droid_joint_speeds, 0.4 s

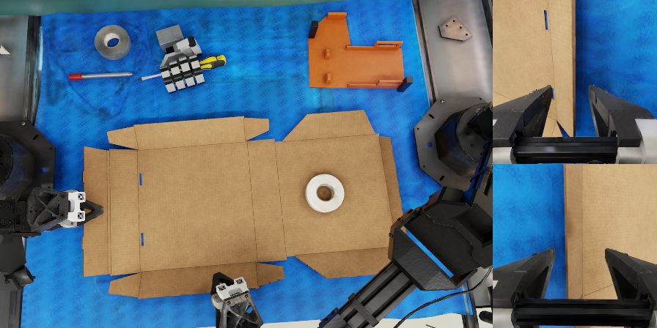R joints 41 54 -40 -43 85 39, -250 43 51, 58 38 -73, 78 2 63, 50. L joints -51 -34 69 38 41 11, -97 276 71, 0 -52 -86, -2 86 -52, 33. Camera -170 -7 771, 20 -1 -98, -6 -100 0

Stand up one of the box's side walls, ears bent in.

[-0.01, 0.00, 0.03, -0.01, -0.04, 0.01, 0.87, 0.03, 0.01, 0.00, 0.00, -0.04, 0.02, 1.00]
